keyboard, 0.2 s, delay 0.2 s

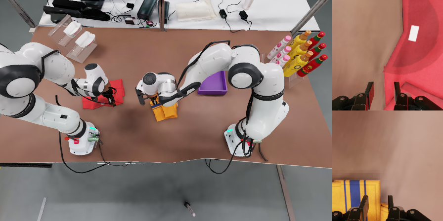R -83 1026 482, -5 99 13, -36 -14 92, 32. L -368 1049 462, 7 98 -18, -34 19 92, 30. Camera 1088, 1 93 36, 100 -1 0

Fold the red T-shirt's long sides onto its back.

R> x1 L> f1 x1
